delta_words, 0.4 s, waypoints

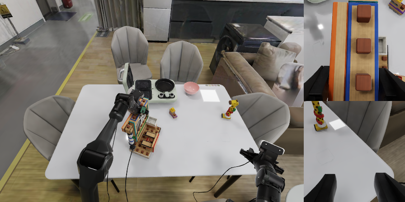R 502 648 291, 47 57 67, 83 -2 -56, 43. L -62 648 533, 20 87 44, 93 -2 -38, 47. Camera 875, 2 73 69, 100 -2 0

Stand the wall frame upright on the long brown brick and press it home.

R open 1 L left 2 down 4 away 2 tipnear 1 tipright 1 open 31
